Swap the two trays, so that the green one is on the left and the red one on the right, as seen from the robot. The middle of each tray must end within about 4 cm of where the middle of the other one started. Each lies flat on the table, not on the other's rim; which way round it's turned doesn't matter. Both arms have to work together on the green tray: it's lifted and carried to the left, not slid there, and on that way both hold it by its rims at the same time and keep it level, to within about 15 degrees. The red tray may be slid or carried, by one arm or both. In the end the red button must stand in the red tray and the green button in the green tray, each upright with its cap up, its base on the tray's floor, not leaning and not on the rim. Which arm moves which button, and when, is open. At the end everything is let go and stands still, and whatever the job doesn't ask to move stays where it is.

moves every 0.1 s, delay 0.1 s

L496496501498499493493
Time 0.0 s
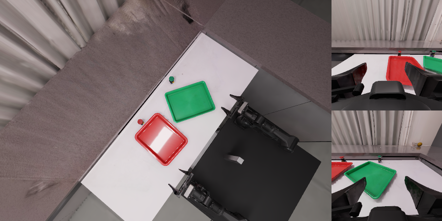C579 R601781315421519558559501581100 L515776196417511555555501583100

L492492502496498487493
L488486507494497482488
L485477511495498481491
L486478522494502481488
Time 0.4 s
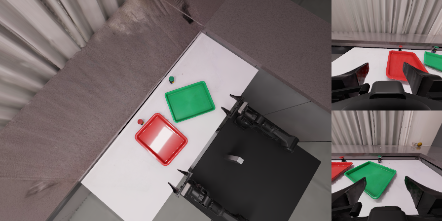C579 R601781315421519558559501581100 L513777197419528552554499584087

L489481531493505480491
L492485539493507481488
L492488543492506482492
L492491543490504485489
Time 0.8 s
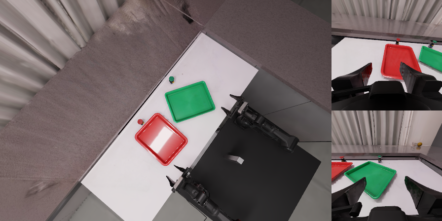C579 R601781315421519558559501581100 L510774206432552552558494582071

L492494543489503487492
L494497542489503489490
L495499541490502490493
L497501540490501492491
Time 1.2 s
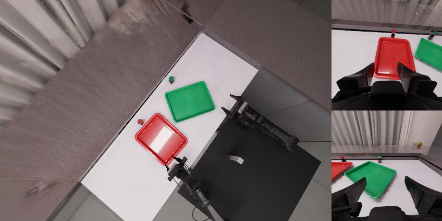C579 R601781315421519558559501581100 L508775221445569547561495579057

L499502539489501494493
L501503537489500496491
L502504536489500497494
L503505534490499498492
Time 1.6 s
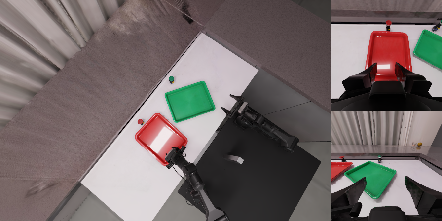C579 R601781315421519558559501581100 L509782237455581537563500577044

L504505532490499499494
L506506530490499501494
L507506529490499502500
L508506527491498503500
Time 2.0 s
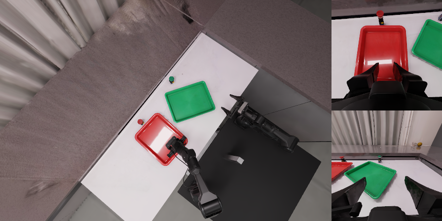C579 R601781315421519558559501581100 L511789248459586529565506576036

L509505525491498504500
L510504523491497505500
L511503522492497506500
L505494511495497506500
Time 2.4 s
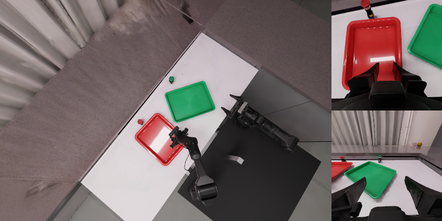C579 R601781315421519558559501581100 L516798259459589519566514574036

L504491508496497506500
L503490508496497507500
L503489509496497507500
L500484503497497507500
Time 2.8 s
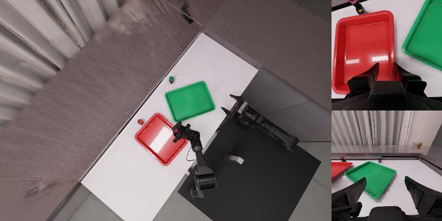C579 R601781315421519558559501581100 L520805265458590515567519572036

L499481500498496507500
L498479499498496507500
L498479500499496507500
L497478499499497507500
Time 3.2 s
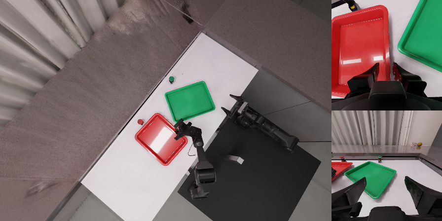C579 R601781315421519558559501581100 L523810269457590511567523571036

L496477498499496507500
L496475498499496507500
L496475498499496507500
L496474498499496507500
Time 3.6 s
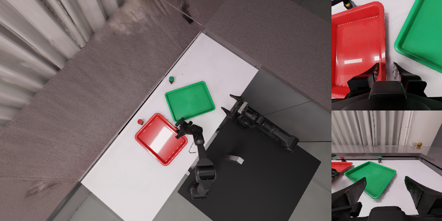C579 R601781315421519558559501581100 L524812270456589510567525570036

L494472496500496507500
L492470494500496506500
L491468494501496506500
L491468493501497506500
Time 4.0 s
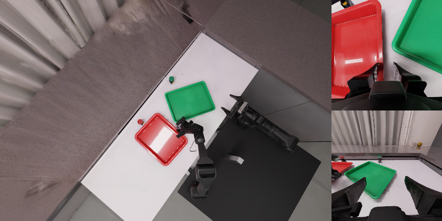C579 R601781315421519558559501581100 L525813271456589509567526570036

L491468493500496506500
L491468493500496506500
L492471493501497505500
L494477494501497504500
L497487495500498503500
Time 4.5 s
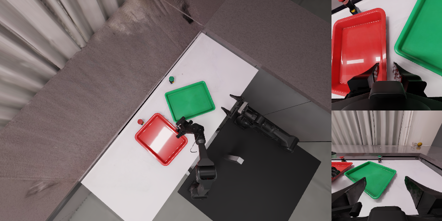C579 R601781315421519558559501581100 L524808271453588509565527571036

L498495496
L499499497
L500500499
hold
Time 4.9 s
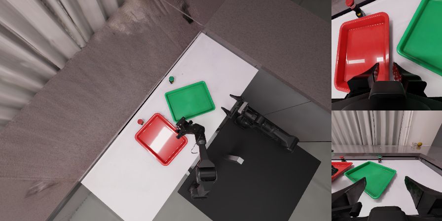C579 R601781315421519558559501581100 L523805270451587509563529572036

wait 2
L494509500
L489517501
L485525502
L483532502
L485530501
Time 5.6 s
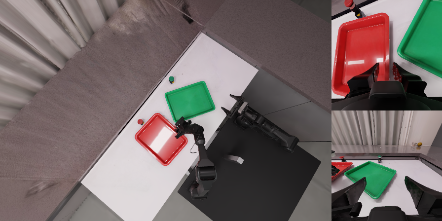C579 R601781315421519558559501581100 L520809270450586509563529572036

L489525501
L493517500499500499464
L496512499499500499464
L498509499499500499480
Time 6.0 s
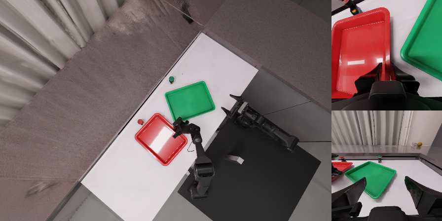C579 R601781315421519558559501581100 L518814271450586509563529572018

L498508498499500499485
L497508498499500499485
L498508498499500499485
L496497495
L495485492
L488486481
L484487471
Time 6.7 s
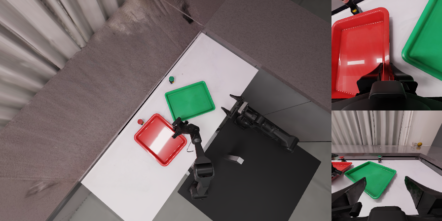C579 R601781315421519558559501581100 L517813270451587509563529572016

L480489465
L478490465
L476491467500500502490
L475491469500500502490
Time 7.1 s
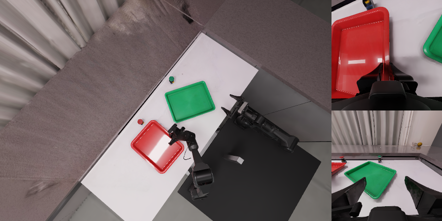C579 R601781315421519558559501581100 L509813256452588507562528573016

L474491470500498502490
L473491470501497502490
L471492471500495502490
L470493471500494502490
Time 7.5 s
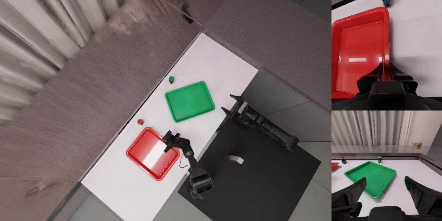C579 R601781315421519558559501581100 L502812246452587504558528576016

L470493472500494502490
L470493472500493502490
L469493472500493502490
L469493472499493501490
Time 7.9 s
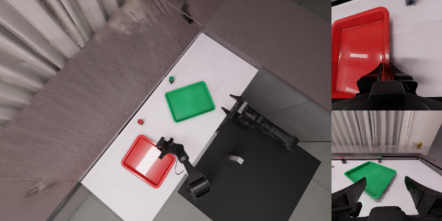C579 R601781315421519558559501581100 L492812236451587500549528582016

L469494472499493501490
L470494472499493501490
L471494472500494501490
L471494471500494501490
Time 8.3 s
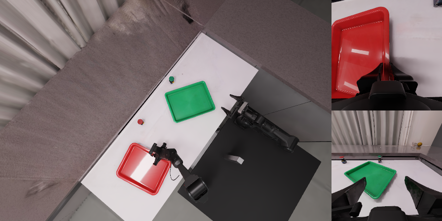C579 R601781315421519558559501581100 L482812225451587494540529587016

L472495470500496501490
L473495470500497501490
L475495469
L476494469
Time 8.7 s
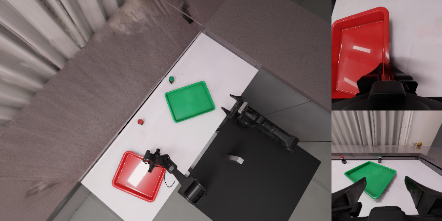C579 R601781315421519558559501581100 L473812214452587490534529589016

L477494469
L477493470
L480498476
L482502482501502502490
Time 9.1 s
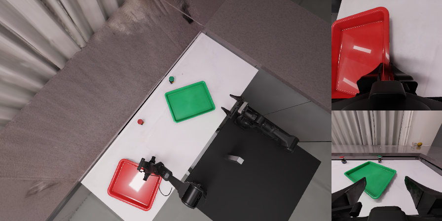C579 R601781315421519558559501581100 L466812201453587488534530589016

L488507494502502502490
L492511501501502502490
L496508505501502501520
L498505505501501501520
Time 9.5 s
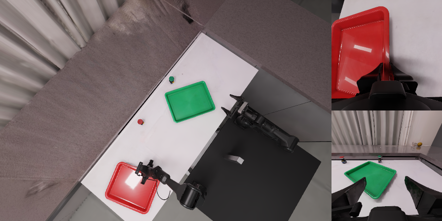C579 R601781315421519558559501581100 L463814197451586489533531589018

L499504505501501500515
L500504505
L501503506
L501503505
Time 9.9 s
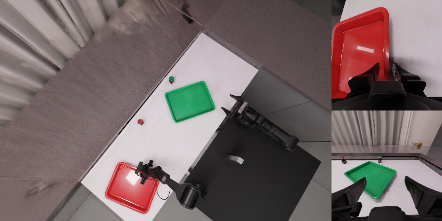C579 R601781315421519558559501581100 L462814197450586489535532588034

L501503504
L506492504
L512481505
L518469504
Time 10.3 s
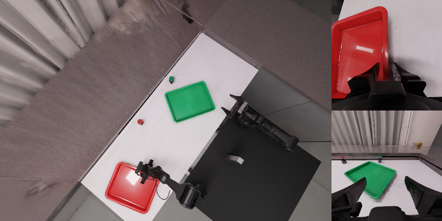C579 R601781315421519558559501581100 L463814198451586490534529589034

L521462503
L516473501
L509486501
L504495500
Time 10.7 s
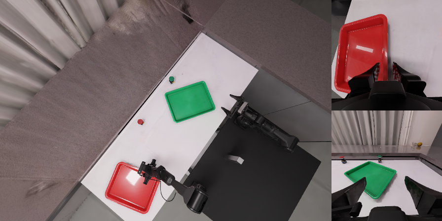C579 R601781315421519558559501581100 L468805199450586490533530589034

L502497500
L502496500
L502496500
L501497501
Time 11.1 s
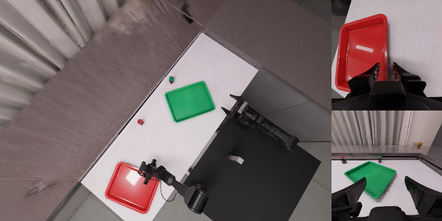C579 R601781315421519558559501581100 L468805199451586490534530589034

hold
hold
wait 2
L505500511502503498500
L510500522503506497500
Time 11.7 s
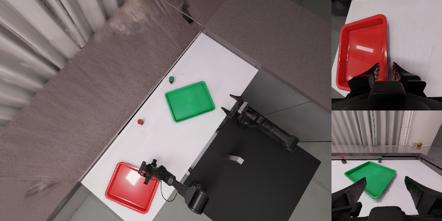C579 R601781315421519558559501581100 L469804199451587490534530589034

L514500532504508496500
L515499538504509495500
L515498540505510495500
L516499540505510495500
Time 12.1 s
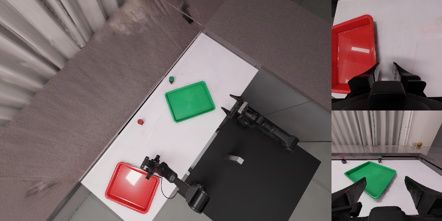C579 R601781315421519558559501581100 L475804211456590498545524586034

L516501540505510495500
L516502541505509495500
L516503541505509494500
L517504541505509494500
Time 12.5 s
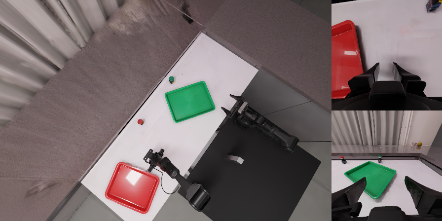C579 R601781315421519558559501581100 L481804223461592508556517581034

L517503541505510494500
L517503542505510494500
R497499501494500496491 L516503542505510494500
R494498502488500492491 L516502542505509494500
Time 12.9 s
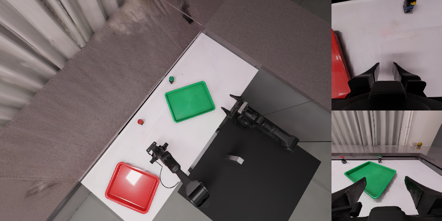C579 R601782315421520558559501581098 L486804234468594515565511575034

R491495506483502490485 L517502542505509494500
R488488510482504491489 L517501543506509494500
R486489516481507491485 L517501543506509494500
R486491519481508491489 L517501543506509494500
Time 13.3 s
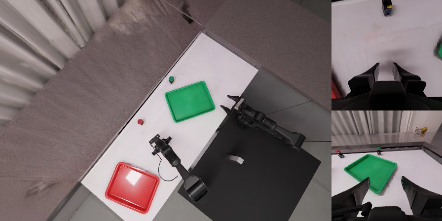C579 R599783317427541554562507578079 L492805247477595521574503568034

R486495523481510491485 L517500543506509494500
R485498525481510491489 L518499543506509494500
R483503527481510491485 L518498544507509494500
R482506527481509492489 L518498544507509494500
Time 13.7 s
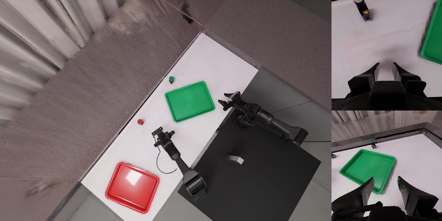C579 R594785323439562549571516568059 L498806259486595527581495559034

R482511528481510492485 L518497544507508494500
R483514529481510492489 L519496544507508494500
R484518529481510493489 L519495544507508494500
R486519528481510494494 L520494544508508494500
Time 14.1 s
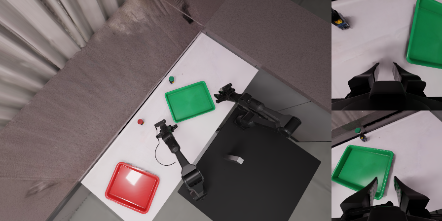C579 R589792332453579539580521556040 L504807272495595532587488549034

R488519524482509495500 L519493541508508494500
R490516519485507496500 L517492537507507494500
R493512514488506497500 L514491531506505495500
R496503508493503499500 L509490522506502496500
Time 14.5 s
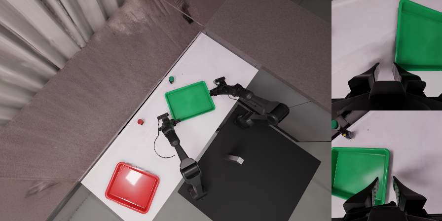C579 R585801341463589527587524542036 L509808283504594535590481539034

R497500506494503500500 L507490518506501497500
R497499505494503500500 L506489517506501497500
R497499504494502500500 L506488517506501497500
R498497503495502500500 L506488516505501497500
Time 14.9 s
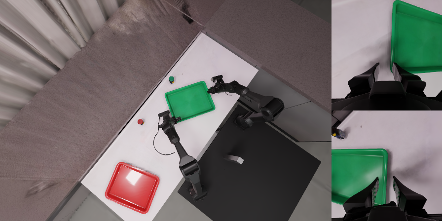C579 R583806343466591522590524537036 L511809287507593536591479536034

R498496502495502500500 L506488515505500497500
R498495502496501500500 L506487514506500497500
R498494501496502500500 L506487514506500497500
R499494501495502501500 L506487514506500497500
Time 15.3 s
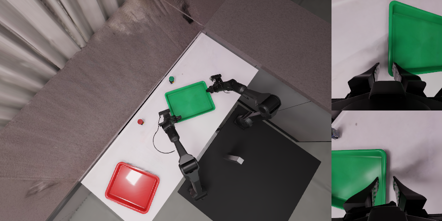C579 R583809345468593519591524535036 L512809290510593536592477533034

R499491500496502501500 L505487512505499498500
R500489498497501501500 L504487510505499498500
R500487497 L503486509505499498500
R500487497 L502486508505499498500
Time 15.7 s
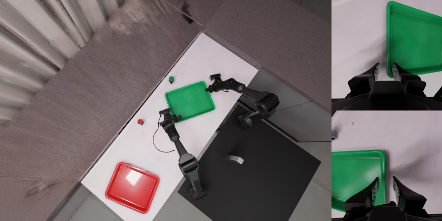C579 R583811346469593517591524532036 L512809291511593536592477532034

R500487497 L502486508505498498500
R500487497 L502486508505498498500
R500488497 L501488507505498499500
R500490498 L500490505504499500500
